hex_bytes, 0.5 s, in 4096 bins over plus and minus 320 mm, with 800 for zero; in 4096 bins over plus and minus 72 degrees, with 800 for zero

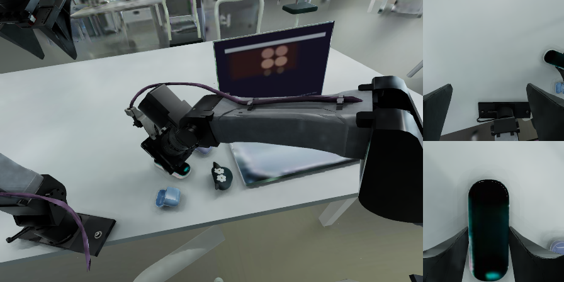R -151 398 323, -57 72 38, 55 0 83, 46. L -359 121 432, 8 90 43, 98 1 -21, 87. Camera 420, -7 71 70, 100 9 0

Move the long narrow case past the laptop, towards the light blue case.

7F97FF801802808801166800800800800800800000
